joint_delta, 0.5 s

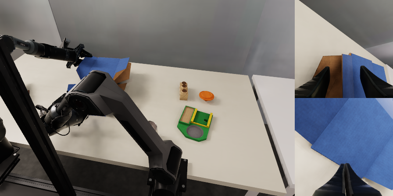R joints 84 125 -71 -68 60 91, 231 68 39, 82 -5 -57, 34 -76 56, 0. L joints 10 124 -80 -93 35 54, 548 195 108, 69 -55 -48, 4 -63 78, 48. Camera -316 -294 630, 75 15 -64, 20 -98 1

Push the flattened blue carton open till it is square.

R489520510468464625500 L491511489492492503499
